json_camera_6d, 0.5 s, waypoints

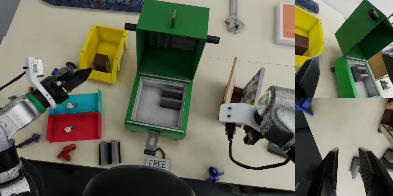R 253 98 578, 2 51 86, 27 -83 48, 22. L -164 -66 564, 65 -61 45, 61 7 -79, 75. Camera 683, 0 -40 -92
{"right": {"position": [0.253, 0.098, 0.578], "rotation": [-0.961, -0.229, 0.153, 0.275, -0.831, 0.484], "gripper": 0.022}, "left": {"position": [-0.164, -0.066, 0.564], "rotation": [-0.449, -0.792, -0.413, 0.608, 0.067, -0.791], "gripper": 0.075}}

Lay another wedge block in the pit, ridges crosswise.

{"right": {"position": [0.370, 0.123, 0.609], "rotation": [-0.891, -0.248, 0.379, 0.392, -0.841, 0.372], "gripper": 0.020}, "left": {"position": [-0.164, -0.066, 0.564], "rotation": [-0.450, -0.792, -0.413, 0.609, 0.066, -0.791], "gripper": 0.076}}
